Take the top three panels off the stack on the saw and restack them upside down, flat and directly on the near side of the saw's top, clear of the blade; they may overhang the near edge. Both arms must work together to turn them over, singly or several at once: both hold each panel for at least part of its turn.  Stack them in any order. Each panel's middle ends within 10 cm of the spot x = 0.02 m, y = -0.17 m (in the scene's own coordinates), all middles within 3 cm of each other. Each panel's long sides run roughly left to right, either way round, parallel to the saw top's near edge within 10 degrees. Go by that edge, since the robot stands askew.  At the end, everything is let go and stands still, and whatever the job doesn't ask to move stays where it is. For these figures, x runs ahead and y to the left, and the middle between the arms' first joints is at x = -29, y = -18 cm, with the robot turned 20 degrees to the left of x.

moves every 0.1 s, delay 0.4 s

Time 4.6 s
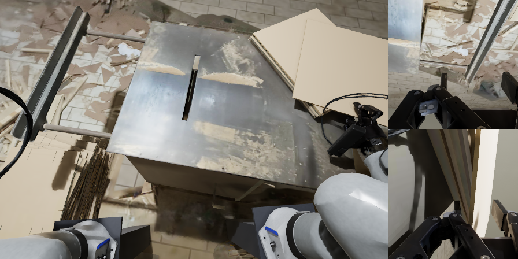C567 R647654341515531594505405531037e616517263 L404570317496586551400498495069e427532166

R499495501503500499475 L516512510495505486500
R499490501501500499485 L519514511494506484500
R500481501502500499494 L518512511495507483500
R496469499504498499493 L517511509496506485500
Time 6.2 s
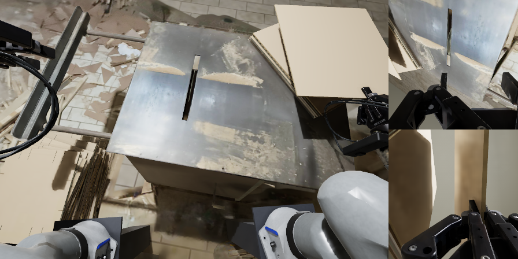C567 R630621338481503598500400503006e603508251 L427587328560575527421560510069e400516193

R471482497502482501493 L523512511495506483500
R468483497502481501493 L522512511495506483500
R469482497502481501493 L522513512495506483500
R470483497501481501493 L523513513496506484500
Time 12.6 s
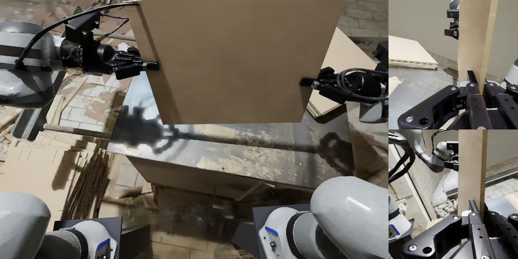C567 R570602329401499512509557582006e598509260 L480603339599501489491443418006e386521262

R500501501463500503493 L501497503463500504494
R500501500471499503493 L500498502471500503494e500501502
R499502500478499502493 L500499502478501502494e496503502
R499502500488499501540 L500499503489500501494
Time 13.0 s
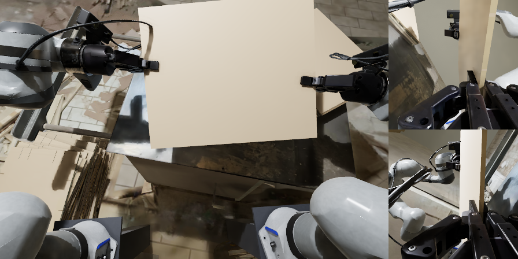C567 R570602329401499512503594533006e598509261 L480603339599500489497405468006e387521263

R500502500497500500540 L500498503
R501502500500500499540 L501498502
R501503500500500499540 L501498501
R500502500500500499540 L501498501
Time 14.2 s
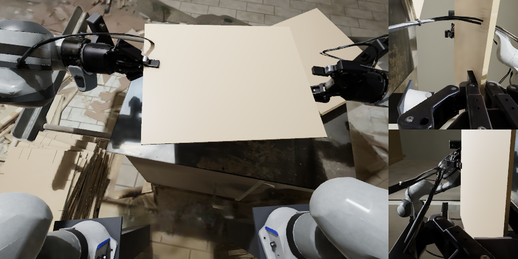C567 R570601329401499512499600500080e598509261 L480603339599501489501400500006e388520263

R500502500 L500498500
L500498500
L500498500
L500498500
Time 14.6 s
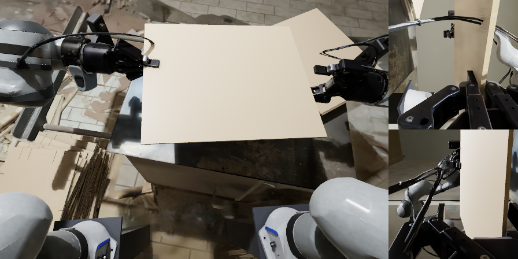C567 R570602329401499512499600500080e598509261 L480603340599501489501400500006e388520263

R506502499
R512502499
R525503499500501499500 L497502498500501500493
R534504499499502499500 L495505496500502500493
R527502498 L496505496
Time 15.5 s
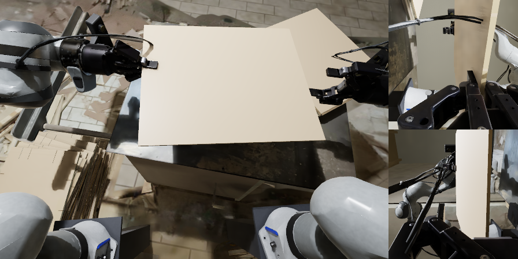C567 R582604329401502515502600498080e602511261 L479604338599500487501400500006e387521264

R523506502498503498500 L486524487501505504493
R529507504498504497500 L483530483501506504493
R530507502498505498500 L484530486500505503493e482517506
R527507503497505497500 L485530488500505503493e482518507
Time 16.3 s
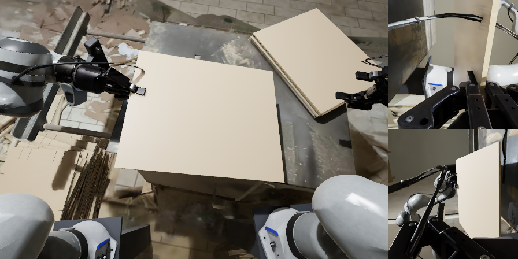C567 R604609331404510527508599492080e610514262 L467623328596510474510400499006e381527267

R528508505497506497500 L488536489500505503493
R518505503498504499500 L492523494
R520508505498505498500 L494516497501502502493e492511503
R526511509497506496500 L496516496
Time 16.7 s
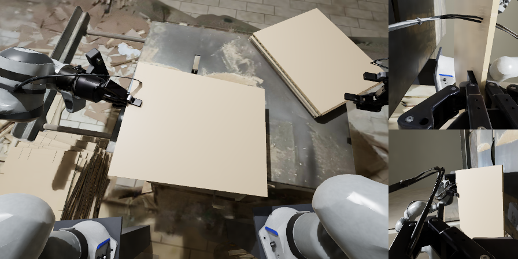C567 R612612332407516532512599489080e612515262 L463633324594513469513401498006e377532270

R527509507498506496500 L496518495
R525510507498506497500 L498516498
R528513509497508496500 L499514500
R526511509497507496500 L501512500
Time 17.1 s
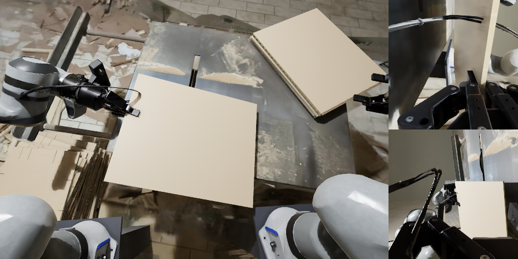C567 R622615334410521539516597483080e614516262 L460642322593516466516401497006e374538273

R525511508497507497500 L501512499
R527515511497508496500 L499511500
R524513509497507496500 L499510500
R522514510497506496500 L499510501503501506514
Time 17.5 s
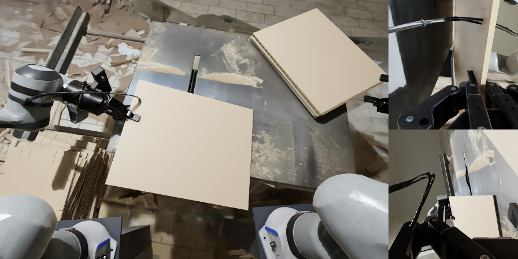C567 R633620337416528546520595478080e617518263 L460648321593515467515401498006e371543274

R526516512497508495500 L499510501506502511508
R523515511497507497500 L499508500507502511508
R520517511497507497500 L499509498506501511510e509483494
R523519514497508495500 L498514499505499513512e509485494
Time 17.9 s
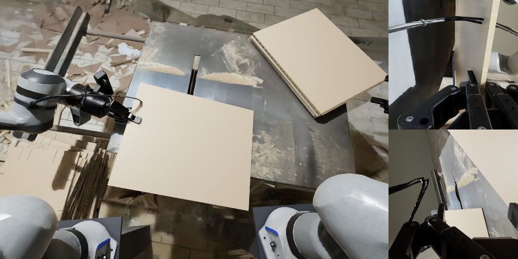C567 R645626341424537554524592470080e619520264 L460652321593518467518402496010e372543275

R519517513497507496500 L498513499504500512509
R516519513498506497500 L498508499505501512511
R519523515497507496500 L497511501505501514510
R516522514498506496500 L497511500505500513508
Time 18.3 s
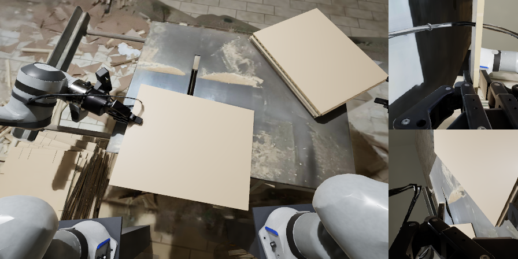C567 R654633345432544559526589463080e621522266 L460655322589532468531405489025e376538275

R510523515498505497500 L495508500504500509500
R510526516498506497500 L491508502503500506500
R507524515498505498500 L491508503502500505500
R501525517499503498500 L489505504502501504500
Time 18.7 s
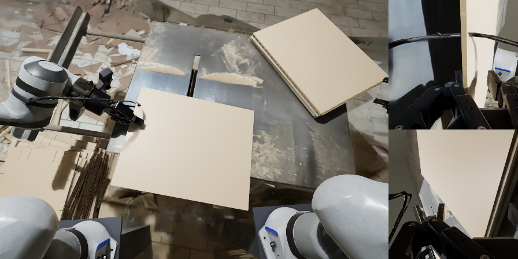C567 R660641350440550563527586457080e623525269 L459658322582548469546413484036e381532273

R500526517500503498500 L487503505501500503500
R499522513 L488502504
R498515509 L485502504
R499507507 L480502507
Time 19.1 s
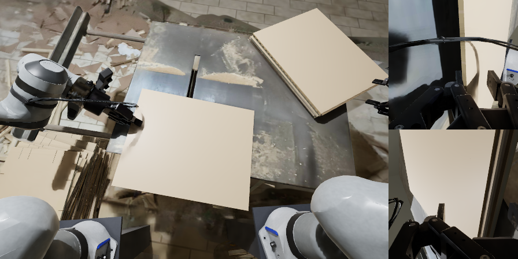C567 R663651356446554565527584453080e625530274 L456660322580553471550415482036e383530273

R498506505 L476494509
R499505503 L480488507
R501500501 L484488505
R501499501 L491495502e499497494
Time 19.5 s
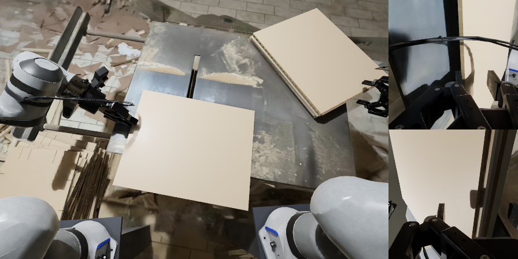C567 R662658360448554566527584452080e627533277 L451660325579554471551416483036e383529272

L495496501e498498495
L495495501
L494493501
L495493501
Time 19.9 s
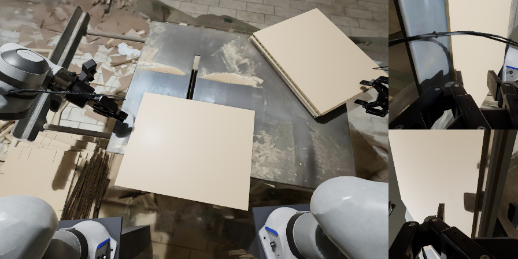C567 R661659360448554566527584452080e627534278 L445655327580553471550415483036e382528269

L497495501
L496496501
L496496501
L496495501
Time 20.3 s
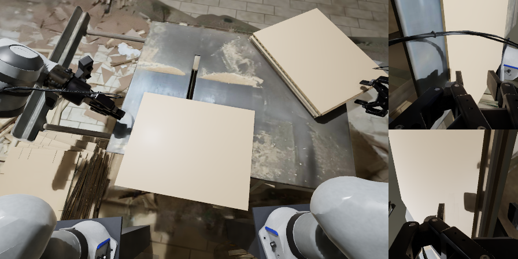C567 R661659360448554566527584452080e627534278 L444652327579553471550415482036e382526268

L497498501
L497501501
L498503501
L498503501
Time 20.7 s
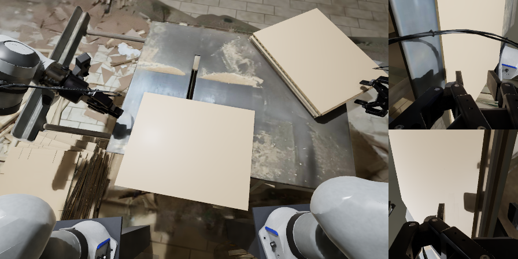C567 R661659360448554566527584453080e627534278 L443649327579553471550415482036e383525266

L498503501
L498503501
L498503501
L498503500
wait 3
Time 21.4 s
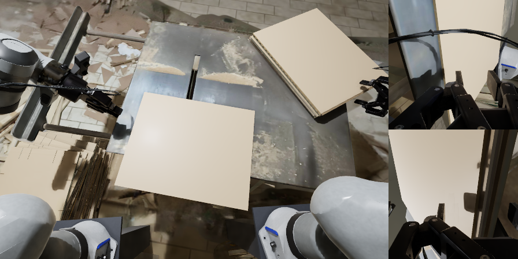C567 R661659360448554566527584453080e627534278 L443649328579554471551416482036e384524266

hold
hold
R499506503
R497513505
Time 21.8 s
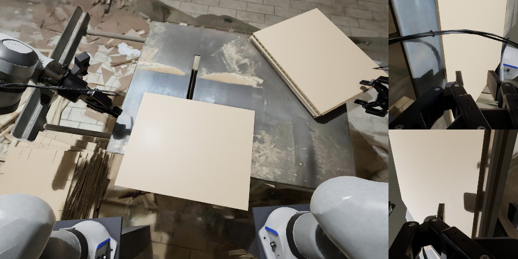C567 R661659360448554566527584453080e627535278 L442649327579554471551416482036e384524266

R498516504
R500514502
R501508500
R501508500
R502508497
R504508495
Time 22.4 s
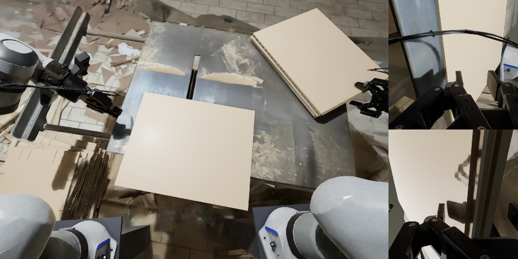C567 R660664362447554566527584453080e629537279 L442649327579554471551416482036e384524266

R509507488
R513507482
R516506477
R514508477
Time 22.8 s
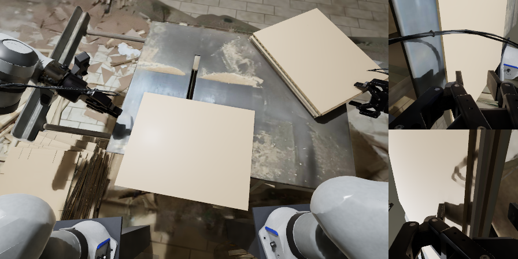C567 R660664362447552567526585454080e630538279 L442649327579554471551416482036e384524266

R513510478
R512511480
R510511483497500499500e504504498
R511512482497500499500
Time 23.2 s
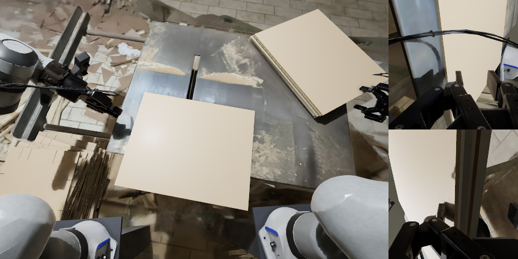C567 R665664356447552567526585454080e631538277 L442649327579554471551416482036e384524266

R510511483497500498500
R510510482497499498500
R508508484497500498500
R507508485497499498500
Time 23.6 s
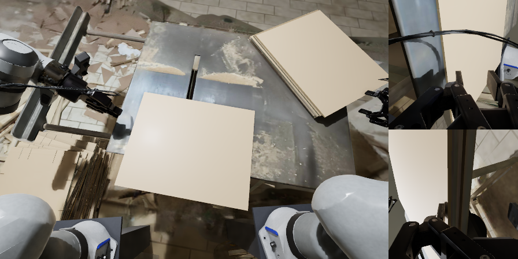C567 R668664352447551568525586455080e633539276 L442649327579554471551416482036e384524266

R506506487497500499500
R505505488497500499500
R504502492
R501500496
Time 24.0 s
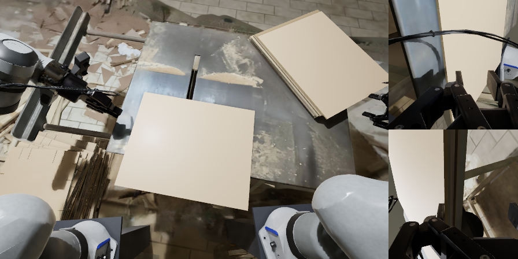C567 R671664349447552567526585454080e634539275 L442649327579555471551416482036e384524266

R499502498
R499503499
R499504499
R500500500
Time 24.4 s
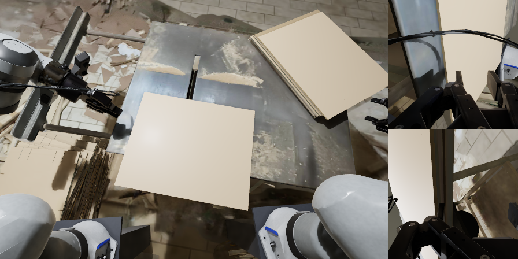C567 R673666345448554566527584452080e634539274 L442649327579555471551416482036e384524266

R500500500
hold
hold
hold
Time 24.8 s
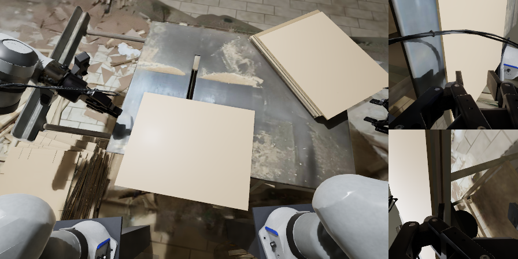C567 R673667345448554566527584452080e635540274 L442649327579555471551416482036e384524266

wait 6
R499499500503501502500
R498498501506502503500
R495494503512504505500
R492491505515505506500
R488488507516505507500
R487487508515505506500
R486486509515505506486
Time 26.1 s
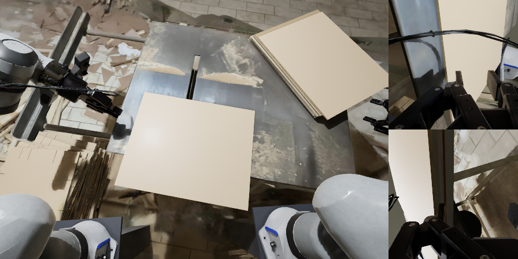C567 R671666346447547571522588458080e636541273 L442649327579555471551416482036e384524266

R486485508515505506486
R488487506515505507474
R490489506515505507484
R495493504512504505470
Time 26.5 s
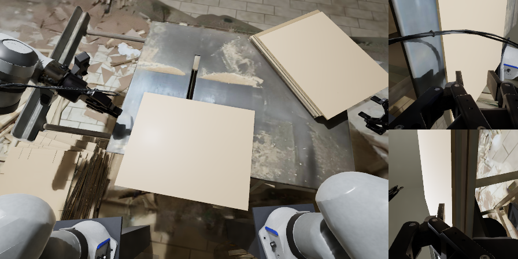C567 R665660348449525583511597477077e640543269 L442649327579555471551416482036e384524266

R499496503508503503479
R502497502504501501460
R502498502502501500462
R501500501501500500464
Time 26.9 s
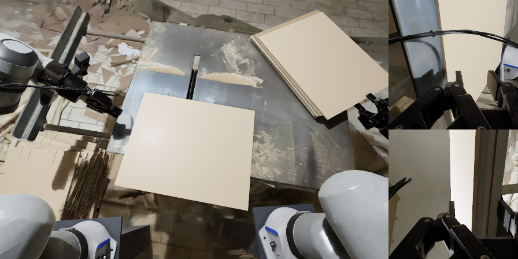C567 R660656350453503588500600496048e643546267 L442649327579555471551416482036e384524266

R501500501501501500472
R501500501501501500481
R501499501501501500491
R501500501500500500494
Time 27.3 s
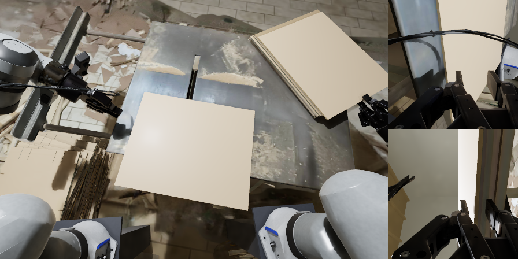C567 R661655350454500589499600499013e644548266 L442649327579555471551416482036e384524266

R501500501500500500494
R501500501500500500494
hold
hold
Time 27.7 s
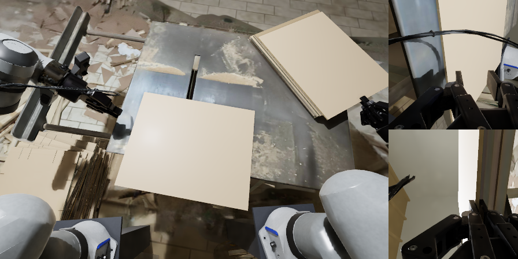C567 R661655351454500589499600500005e645548265 L442649327579555471551416482036e384524266

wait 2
R503500497
R504500494
R508500486
R510500481
R508500485
R505500489
R504500491
R505500488
R504500490
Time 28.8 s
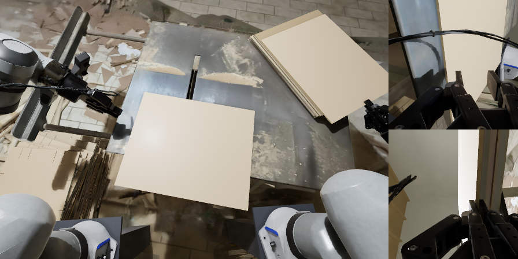C567 R664655345454500589499600500005e646549263 L442649327579555471551416482036e384524266

R502500494
R502500495
R502500495500500500532
R501500496501500500532
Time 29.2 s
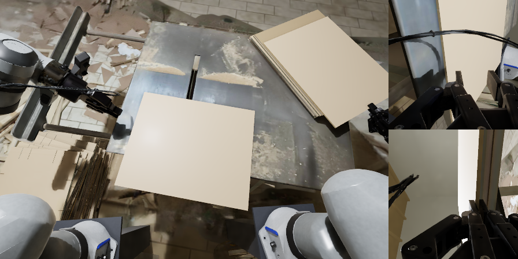C567 R666655342454500589499600500005e646549262 L442649327579555471551416482036e384524266

R500500498501500500530
R499500499501500500521
R500500499500500499512
hold
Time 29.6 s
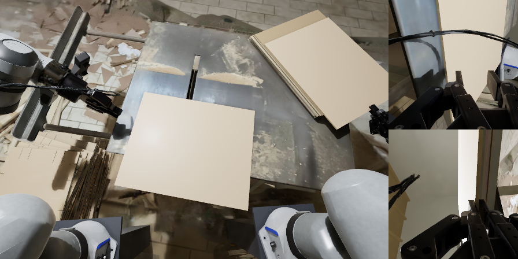C567 R667655341454500589499600499016e646549262 L442649327579555471551416482036e384524266

hold
hold
hold
hold
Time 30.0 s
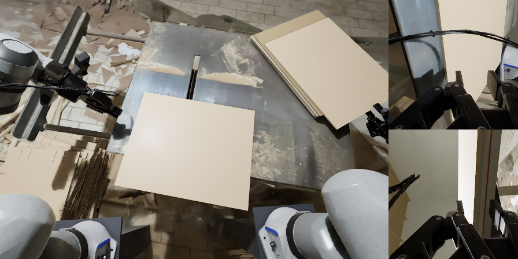C567 R667655341454500589500600500037e647549262 L442649327579555471551416482036e384524266

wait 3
R498500503500500500510
R497501505500499500510
R498501505500500500507
R500502504
R501502503
R500502503
R500501502
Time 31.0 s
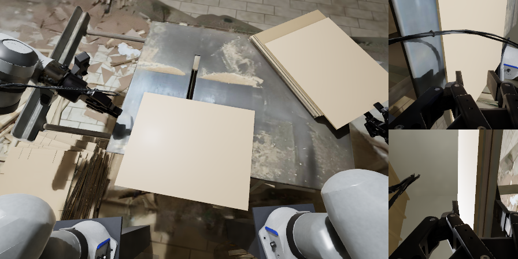C567 R665655342453500588500600500048e646549262 L442649327579555471551416482036e384524266

R501501502
hold
R501501501
hold
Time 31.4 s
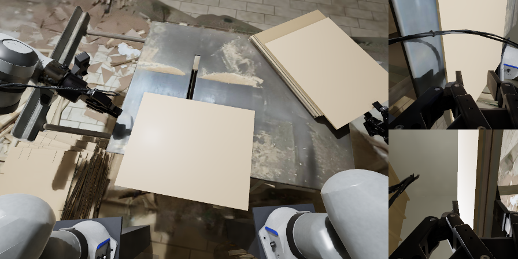C567 R665656343454500589500600500048e646549263 L442649327579555471551416482036e384524266

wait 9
R498500507500499500490 L500500500500500500534
R496500513500499500490 L500500500500500500534
R495501514500499500493 L500500500500500500532
R496501511 L500500500500500500522
R499500504500500501462 L500500500500500500513
R500500501500500501462
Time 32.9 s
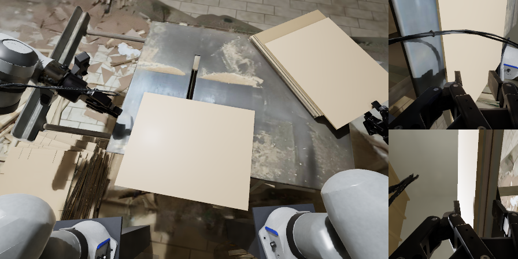C567 R664656345453500588500600500037e646550263 L442649327579555471551416482047e384524266

R500500500500500500465
R500499500500500500475
R500499500500500500485
R500504500499500500493
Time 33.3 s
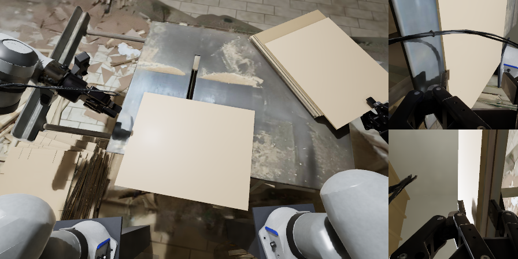C567 R663656348453500588499600500024e646550265 L442649327579555471551416482070e384524266

R500503500499500500493
R500503500499500500493
R500503500
R500503500
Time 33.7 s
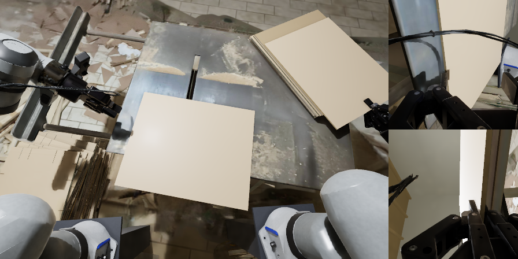C567 R663655348453499588499600501006e645549264 L442649327579555471551416482070e384524266

R500503500
R500503500
R500496499 L501496501500500499500
R500488499 L502493503500499497500
R499473498 L503488505499499495500
R497462498 L503485505499498494500
R496460497500499500493 L504485506499498494500
R489462496501496501493 L504486506499498495500
R483464496501495501493 L505485506498498494500
R480463495501494501493 L506484507498497494500
